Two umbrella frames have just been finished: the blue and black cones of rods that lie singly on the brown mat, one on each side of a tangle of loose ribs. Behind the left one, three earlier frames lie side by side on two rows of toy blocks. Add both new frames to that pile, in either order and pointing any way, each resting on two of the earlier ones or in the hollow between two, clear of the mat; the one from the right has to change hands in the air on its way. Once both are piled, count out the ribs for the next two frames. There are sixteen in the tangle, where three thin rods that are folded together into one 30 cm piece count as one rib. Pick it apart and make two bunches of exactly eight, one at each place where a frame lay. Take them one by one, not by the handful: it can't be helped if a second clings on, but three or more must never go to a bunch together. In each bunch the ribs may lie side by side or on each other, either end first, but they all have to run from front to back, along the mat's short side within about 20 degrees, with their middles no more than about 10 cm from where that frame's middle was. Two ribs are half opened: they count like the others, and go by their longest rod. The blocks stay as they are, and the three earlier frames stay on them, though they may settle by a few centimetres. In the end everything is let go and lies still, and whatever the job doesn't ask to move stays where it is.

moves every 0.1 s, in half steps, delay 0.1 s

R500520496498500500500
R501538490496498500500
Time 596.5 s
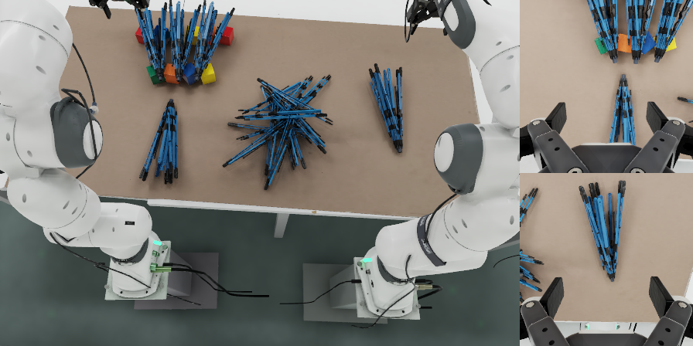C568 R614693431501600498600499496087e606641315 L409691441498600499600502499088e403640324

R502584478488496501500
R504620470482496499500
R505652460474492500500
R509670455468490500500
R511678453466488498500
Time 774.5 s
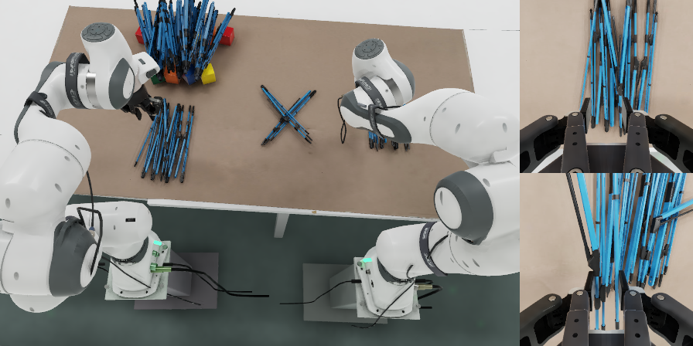C568 R597755402530595503596470501027e601638297 L416735390500600500600500492038e408644272

R624490523495514518490
R586504524497508516490
R558522524497504512490
R522546521497502510490
R499568518497500510490
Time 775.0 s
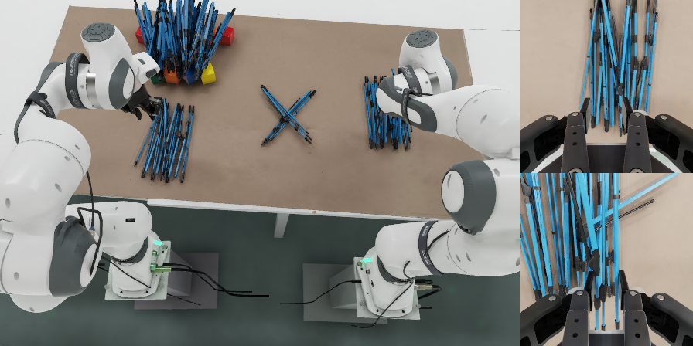C568 R620754405525597500597475493027e604638298 L416735390500600500600500492038e408644272

R491574517495498508490
R491572513495500508490
R495550512496500506490
R497532514
R499516512
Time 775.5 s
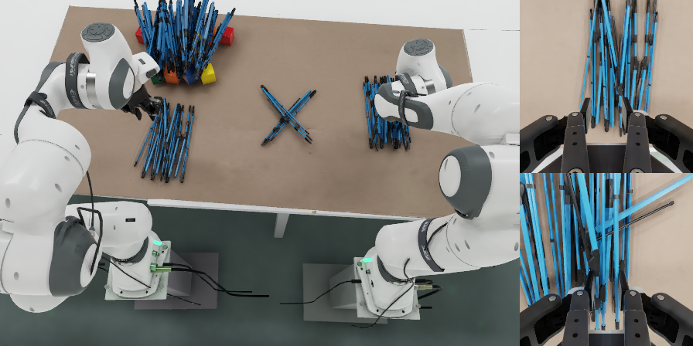C568 R620764405523597499597477495027e605638304 L416735390500600500600500492038e408644272

R499510512
R501508510
R501508510
R499508510
R497508510
R493506509
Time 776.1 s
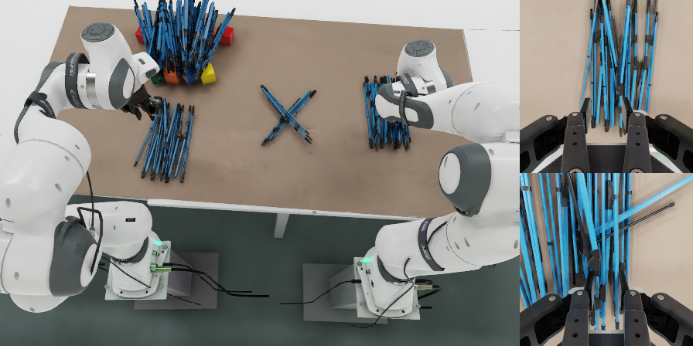C568 R621765406522597499597478494027e605639305 L416735390500600500600500492038e408644272

R493504509
R492500507
R494498502
R496498500
R500498496
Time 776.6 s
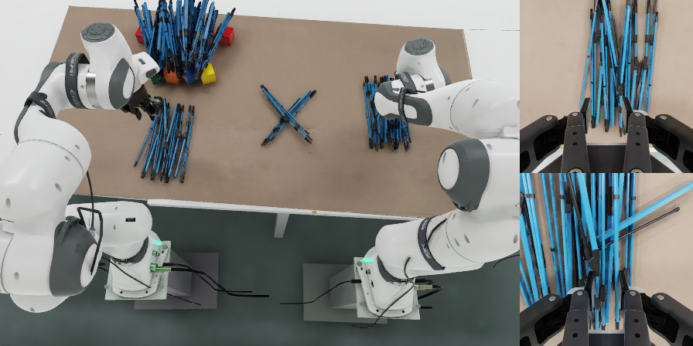C568 R620766407521598499598479494027e605639307 L416736390500600500600500492038e408644272

R500498496
R502498496
R500498496
R500498496
R500498496
R500498496
R500498496
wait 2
R500498498500500500514 L519504507500498500517
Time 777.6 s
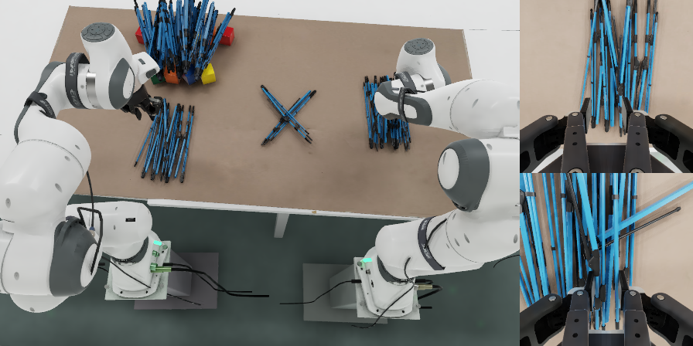C568 R620766407521598498598479494027e605639307 L416736390500600500600500492038e408644272

R500498498500500500511 L537510511498496500517
R500474498500500500511 L578518527498488500516
R500452498500500500506 L615526542498484498500
R504410500500500502500 L650534557500478496500
R506378500502500504500 L673542566500472496500
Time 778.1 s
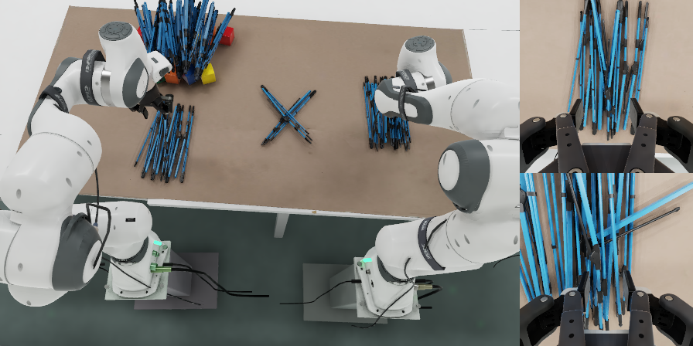C568 R620763407521598497598479494037e605639306 L425737392498600499600502498055e410643277

R512360497505502520500 L683546569498468494500
R518356497507502536500 L687546569495464492500
R524382494506502534500 L688544571495462492500
R526412496506502526500 L684542573495460492500
R516454499503502514500 L678542576496462494500
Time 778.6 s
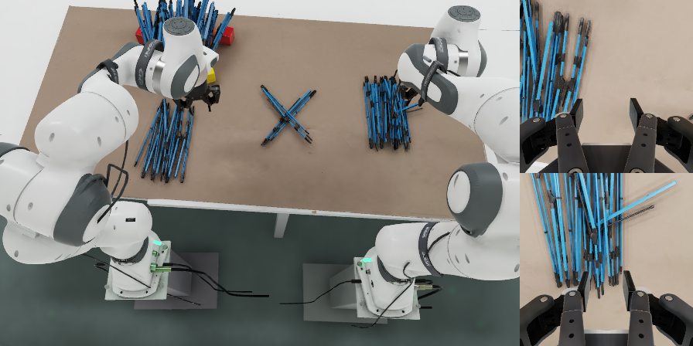C568 R621739407504600499600496493037e606637295 L458745402499600499598501520055e413639299

R508484501 L676544578496462496500
R504500502 L678546578496462496500
R506506502 L682548577496462494500
R506506502 L684548571496466494500
R506504502 L681550567496470496500
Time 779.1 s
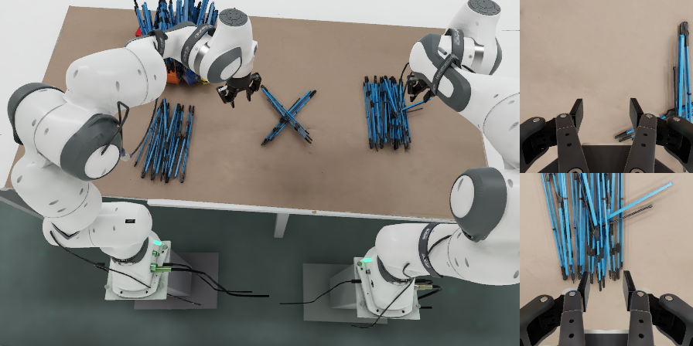C568 R622734407499600500600501493037e607637292 L489751414501600497590500545055e415644330

R506506502 L658544557496476498500
R506506502 L636540550496482500500
R506504502 L595546537498490502500
R506504502 L564552528500494504500
R506504504 L535552516
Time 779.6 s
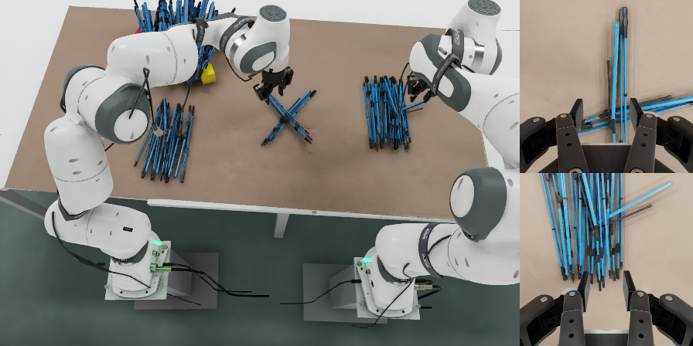C568 R622734406499600500600501492037e607637292 L514759423505600495583499556055e423657352

R504502504 L519548507
R500502504 L512542503504500504500
R500500504 L512538503506502504500
R500498504 L514538503508502501500
R500498504 L516542501508502501500
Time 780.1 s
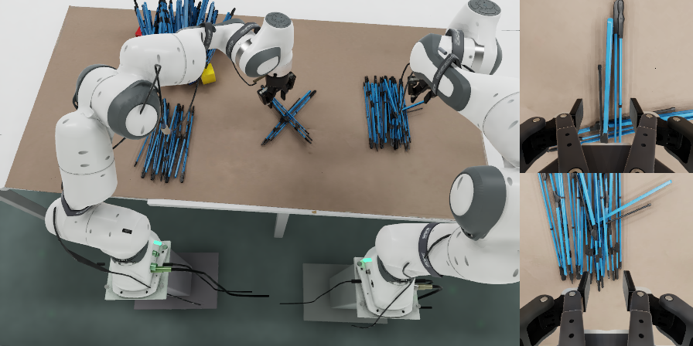C568 R623735406500600500600500492037e607637293 L516768424503600493582502558055e426662357

R500498504 L514544499506502502500
L512544497506502502500
L512534497506502502500
L510522497508502501500
L510512497508502501500
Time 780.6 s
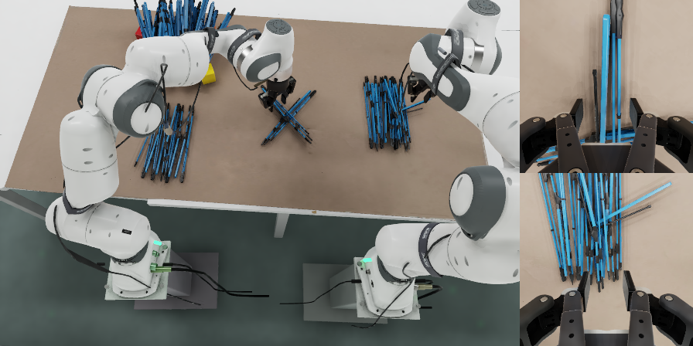C568 R623735407500600500600500492037e606637293 L517774424503600492582502557055e427665359

L508506497508502501500
L508506497508502501500
L508506497508502501500
L506506496506502502500
L502504494
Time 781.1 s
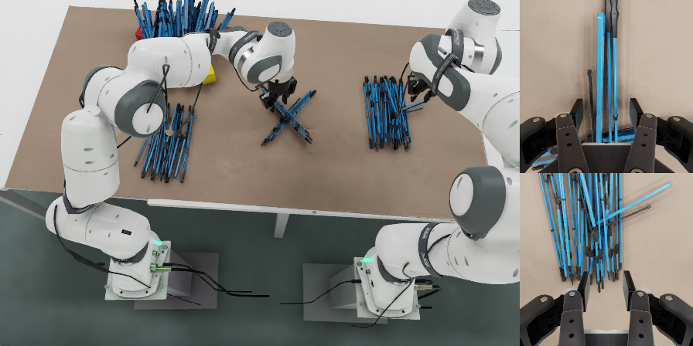C568 R623735407500600500600500492037e606637293 L518775424504600494582500557055e427665359

L496500496
L494496500
L492494501
L492492501
L494492498
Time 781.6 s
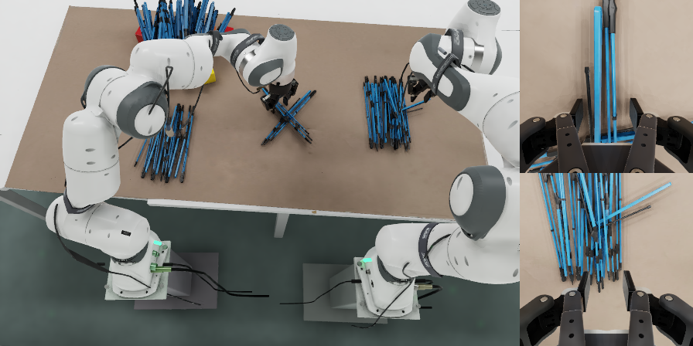C568 R623735407500600500600500492037e606637293 L518776424503600496582500557055e428665358

L496494498
L496496496
hold
hold
hold
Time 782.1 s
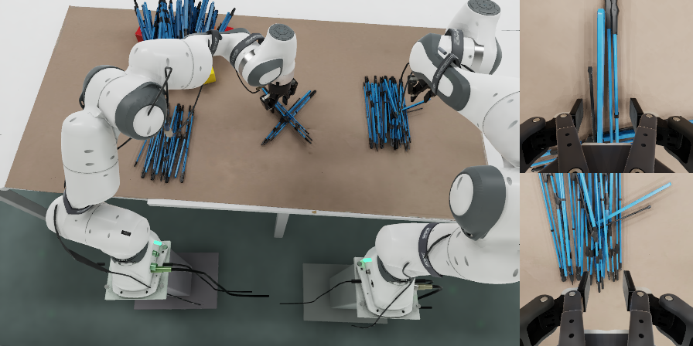C568 R623735407500600500600500492037e606637293 L518775424503600496583500556055e428664357

hold
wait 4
L504500498
L504500498498500500460
L504500498498500500460
L504500498498500500460
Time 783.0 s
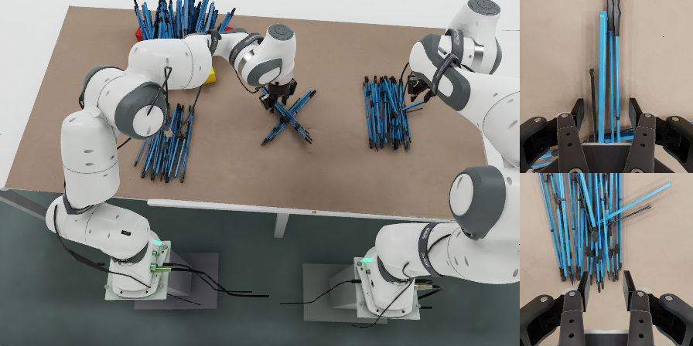C568 R623735407500600500600500492037e606637293 L517775424502600496582500557045e428664357

L504500498498500500463
L504484500498500500478
L502468500498500500478
L498444498498498500479
L492422499
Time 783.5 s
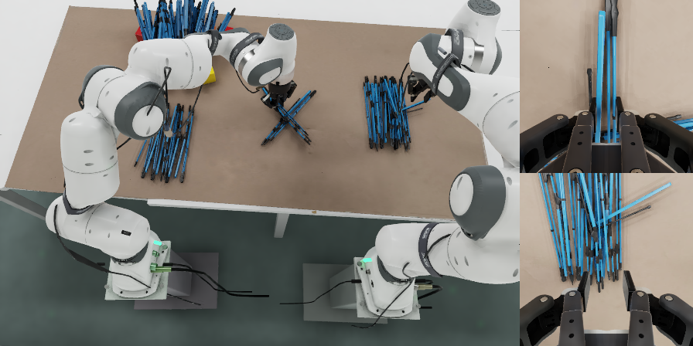C568 R623735407500600500600500492037e606637293 L518773423503600496582500557022e427663357

L465428490500504500490
L439444482500510500490
L393466466502522500490
L356482450502530500490
L329486440506538498490
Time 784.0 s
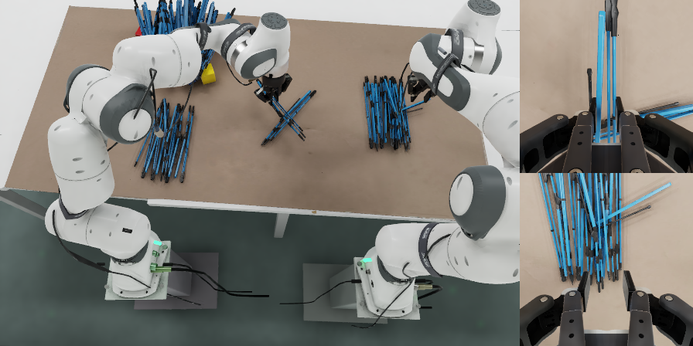C568 R623735407500600500600500492037e606637293 L510764422503600496585499552022e423656350

L315486435510544497490
L309484431514548497490
L309482431516552497490
L311478431516552497490
L313476435518552499490
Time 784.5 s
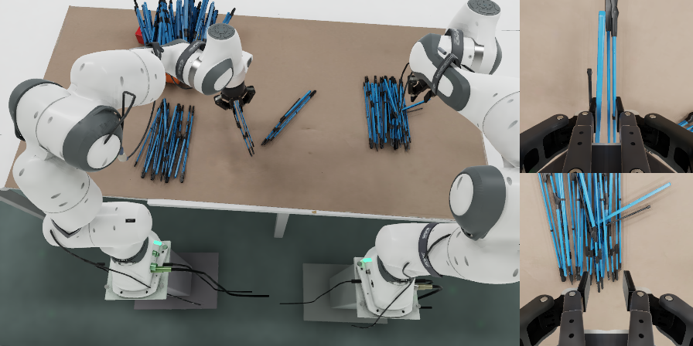C568 R623735407500600500600500492037e606637293 L479763411507600496596494526022e413643328

L319474439518548499490
L325474442518544499490
L350474451516538497490
L372476455516534497490
L415496466512524497490
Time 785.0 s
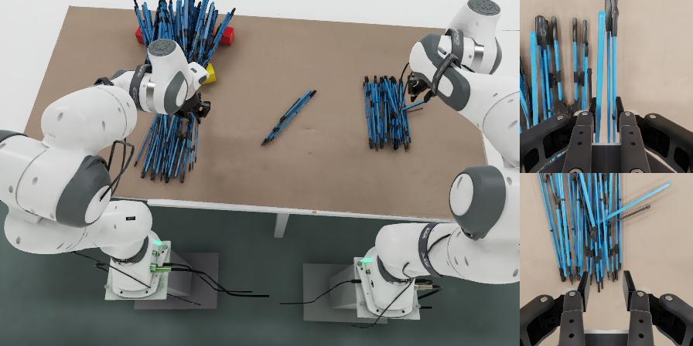C568 R623735407500600500600500492037e606637293 L445761401507600499600493498022e412638302

L448516476510514495490
L483536487508510495490
L504548496506508496490
L514546501504506496490
L521544507502506496490
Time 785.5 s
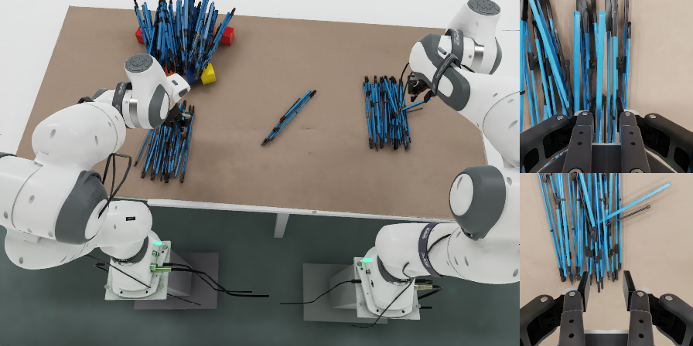C568 R623735407500600500600500492037e606637293 L433766396507600503599493492022e411639295

L523532510502506494490
L523520512502506494490
L523508512502506496490
L523502510502506496490
L523500510502506496490
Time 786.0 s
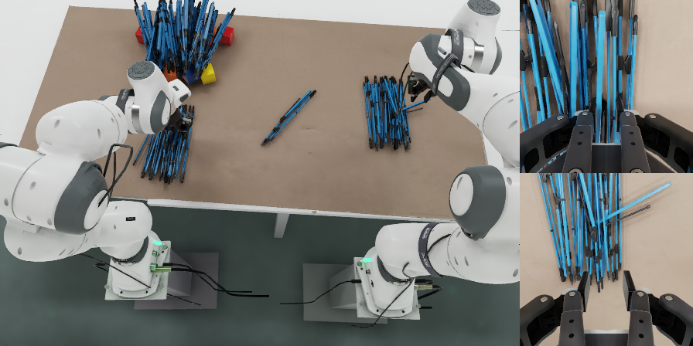C568 R623735407500600500600500492037e606637293 L433771396507600503599493492022e411638299

L521500511502506496490
L515500509
L509500507
L505498508
L500498506
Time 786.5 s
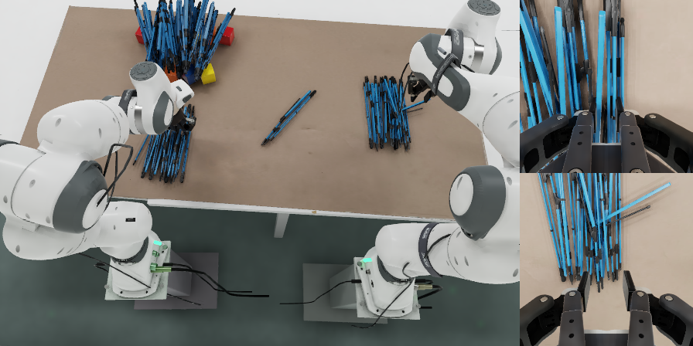C568 R623735407500600500600500492037e606637293 L436771396508600504599492489022e411638300

L500498504
hold
hold
hold
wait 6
L498478498500500500533
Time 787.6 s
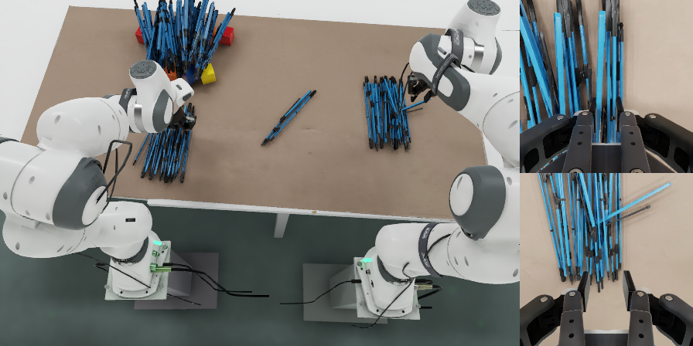C568 R623735407500600500600500492037e606637293 L436771397509600504599491489022e410638301

L500460498500500500533
L514434501500500500533
L530412502500500502523
L569422509502508504511
L603440515504514506500
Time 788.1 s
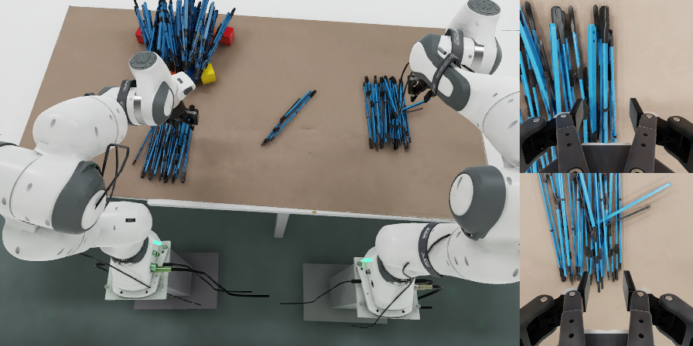C568 R623735407500600500600500492037e606637293 L439764399511599502599490488055e410638299

L638468518503522508500
L658488525501528510500
L669504534499532510500
L678514543497536510500
L680518549495536508500
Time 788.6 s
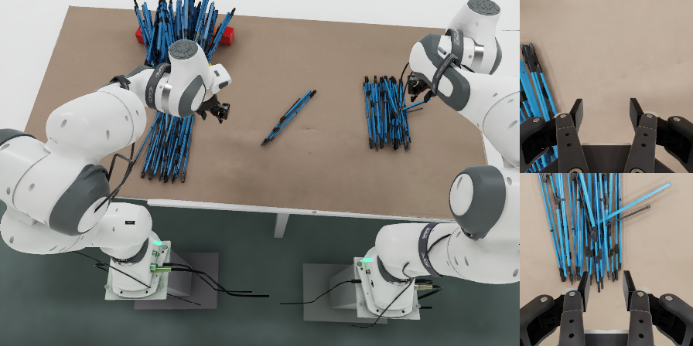C568 R623735407500600500600500492037e606637293 L466757401507600504595494470055e413639304

L682518553495538508500
L684516555494536506500
L686514555494536506500
L684512553496532506500
L680510551496528506500
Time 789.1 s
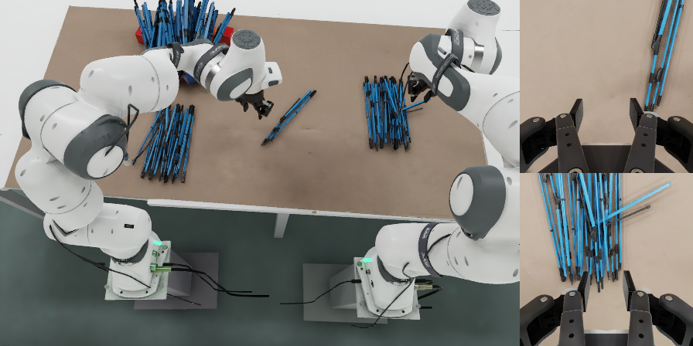C568 R623735407500600500600500492037e606637293 L499758408503600501584498445055e418645331

L656508549498520506500
L632508547500514504500
L587524542502506504500
L555536536
L526542530
